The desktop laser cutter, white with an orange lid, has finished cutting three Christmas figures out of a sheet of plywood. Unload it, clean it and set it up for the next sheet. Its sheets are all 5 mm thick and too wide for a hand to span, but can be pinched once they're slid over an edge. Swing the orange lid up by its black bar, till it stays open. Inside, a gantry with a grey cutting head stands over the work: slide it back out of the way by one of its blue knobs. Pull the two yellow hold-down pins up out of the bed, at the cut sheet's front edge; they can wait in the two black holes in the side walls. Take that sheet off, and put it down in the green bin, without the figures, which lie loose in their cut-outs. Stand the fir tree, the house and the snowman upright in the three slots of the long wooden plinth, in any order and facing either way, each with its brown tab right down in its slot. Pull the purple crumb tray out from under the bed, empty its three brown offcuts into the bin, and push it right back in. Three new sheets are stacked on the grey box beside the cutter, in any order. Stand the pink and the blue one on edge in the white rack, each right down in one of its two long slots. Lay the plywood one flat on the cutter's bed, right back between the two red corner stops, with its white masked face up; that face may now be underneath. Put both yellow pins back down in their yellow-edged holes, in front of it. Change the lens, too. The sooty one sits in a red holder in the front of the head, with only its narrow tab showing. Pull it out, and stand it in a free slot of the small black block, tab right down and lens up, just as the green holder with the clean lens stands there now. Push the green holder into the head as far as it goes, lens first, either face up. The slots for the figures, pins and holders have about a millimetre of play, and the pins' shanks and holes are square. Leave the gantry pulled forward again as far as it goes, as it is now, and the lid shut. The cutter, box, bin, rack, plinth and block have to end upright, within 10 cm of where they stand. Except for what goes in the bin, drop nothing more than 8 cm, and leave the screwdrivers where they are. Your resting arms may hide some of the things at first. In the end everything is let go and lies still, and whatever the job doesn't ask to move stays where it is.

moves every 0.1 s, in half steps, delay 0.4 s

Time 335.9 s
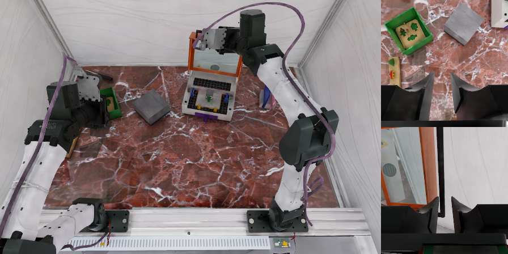C559 R537632426467538586508410543024 L431658357514562577598500482028

R494514506
R494514506
R497514506
R497514506
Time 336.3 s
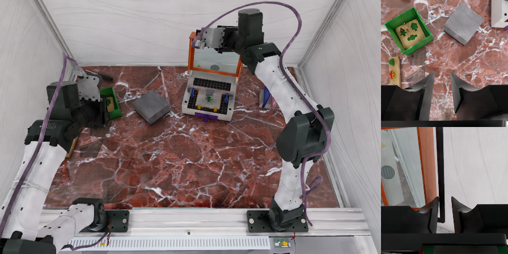C559 R536633428467538586508410543024 L431658357514562577598500482028

R500510504
R499506503
hold
R502496499
hold
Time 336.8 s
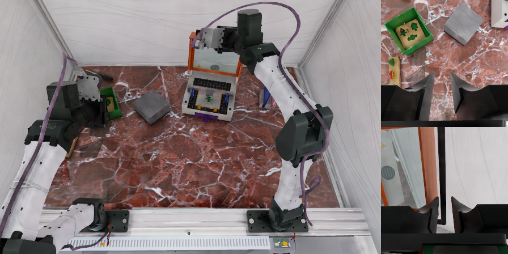C559 R536634429467539586508410543024 L431658357514562577598500482028

hold
hold
R500500500500500500483
R500500500500500500483
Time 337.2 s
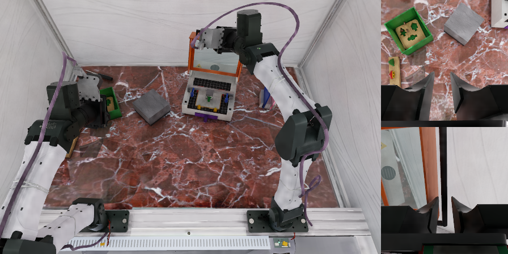C559 R536635429467539586508410544024 L431658357514562577598500482028

R500498500503500501489
R501494502
R498494489
R496492477505502501500
R492496458507502500500
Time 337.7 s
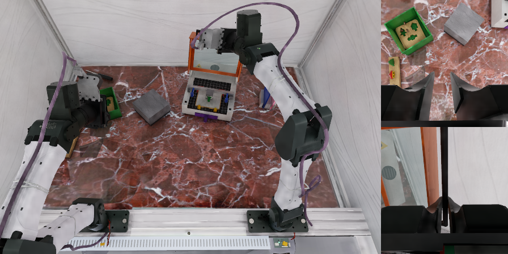C559 R536635429467539586508411544010 L431658357514562577598500482028

R490498439505502501500
R486504418504502502500
R484510405
R485518400499502503500
R484526401499502503500
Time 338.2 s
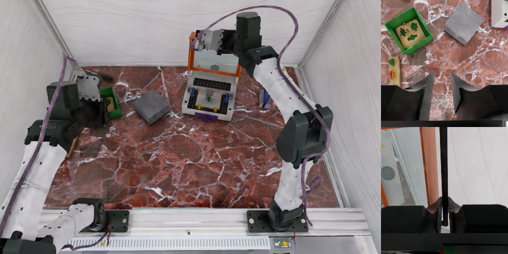C559 R536635428468536587508409541010 L431658357514562577598500482028

R486534404
R487540406500502504500
R487548410
R486554413500502504500
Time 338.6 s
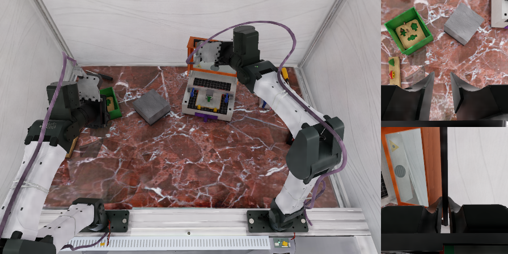C559 R533637416468534589508408538010 L431658357514562577598500482028

R487560419501502506500
R488564424503502505500
R489570430501502506500
R490574436501502506500
